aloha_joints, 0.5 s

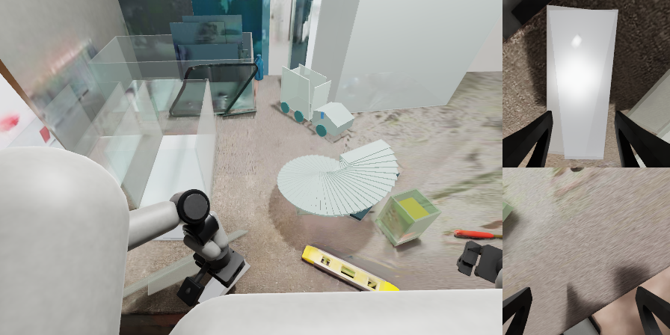R joints 37 16 57 -141 58 89 20, 270 -439 98, 35 -23 -91, -54 -84 0, 89. L joints -20 53 -54 -118 -100 -68 -40, 311 138 22, -1 -2 -100, 59 81 -2, 54. Torso joints 703. Base. Camera 65 58 650, 70 1 -71, -1 -100 -2
[-0.352, 0.929, -0.945, -2.053, -1.754, -1.182, -0.697, 0.60, 0.643, 0.271, 1.000, -2.459, 1.010, 1.562, 0.340, 0.99, 0.703, 0.000, 0.000, 0.000]

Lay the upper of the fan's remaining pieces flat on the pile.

[-0.343, 0.914, -0.945, -2.036, -1.781, -1.182, -0.681, 0.62, 0.643, 0.271, 1.000, -2.459, 1.010, 1.562, 0.340, 0.99, 0.703, 0.000, 0.000, 0.000]
